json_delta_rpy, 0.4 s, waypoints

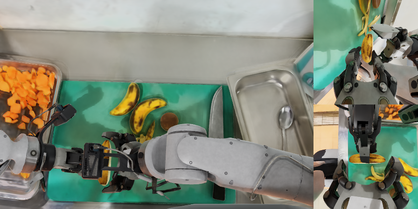R 294 159 79, 0 71 -71, 100 0 -1, 120. L 293 172 82, -1 -82 -57, 0 -57 82, 28. Camera 188 40 966, 27 1 -96, 3 -100 0

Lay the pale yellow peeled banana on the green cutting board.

{"right": {"position": {"x": 0.6, "y": 7.8, "z": -9.9}, "rotation": {"roll": 0.0, "pitch": 0.0, "yaw": -0.4}, "grip": 0.95}, "left": {"position": {"x": 0.7, "y": -0.2, "z": -0.4}, "rotation": {"roll": -0.2, "pitch": -0.1, "yaw": 0.3}, "grip": 0.18}}
